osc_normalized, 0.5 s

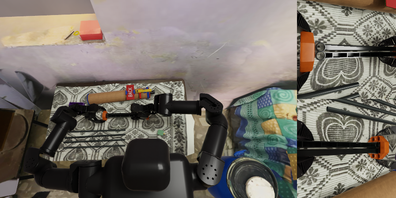R 370 91 43, 2 64 -77, 100 -3 0, 30. L 375 296 36, -2 -58 -82, -100 3 0, 68. Camera 72 -13 1153, 35 -1 -94, -4 -100 -1

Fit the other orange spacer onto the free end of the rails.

[0.000, 0.000, 0.000, 0.000, 0.000, 0.000, 0.79, -0.003, -0.035, -0.001, 0.000, 0.000, 0.000, -0.09]
